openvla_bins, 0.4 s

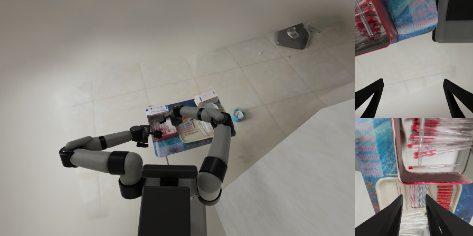R -11 34 1253, -1 50 86, -27 -83 48, 34. L -198 134 1169, -1 47 88, -4 88 -47, 89. Camera 1222, 1 -51 -86

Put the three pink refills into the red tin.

133 124 126 128 128 128 100 128 128 128 128 128 128 253
